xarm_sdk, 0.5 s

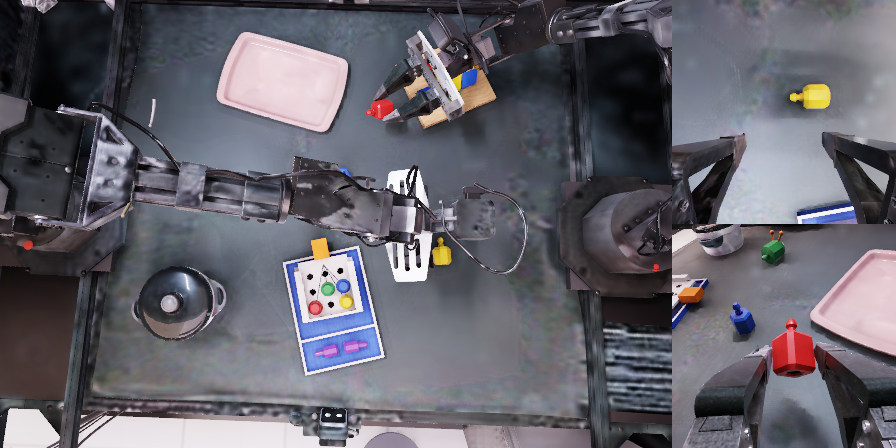R 197 -66 65, -44 86 -24, 90 42 -14, 31. L -11 -122 75, 5 -42 -91, -100 -8 -2, 65. Camera -104 4 708, 15 1 -99, 4 -100 0
right.set_servo_cartesian([196.6, -65.6, 65.0, -150.4, -73.9, 86.5])
right.set_gripper_position(386)
left.set_servo_cartesian([-10.7, -122.5, 75.0, -178.5, -25.0, -86.3])
left.set_gripper_position(803)

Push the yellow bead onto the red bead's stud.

right.set_servo_cartesian([196.7, -65.6, 65.0, -150.3, -73.8, 86.3])
right.set_gripper_position(283)
left.set_servo_cartesian([-28.8, -149.1, 65.3, -179.9, -28.5, -85.0])
left.set_gripper_position(814)
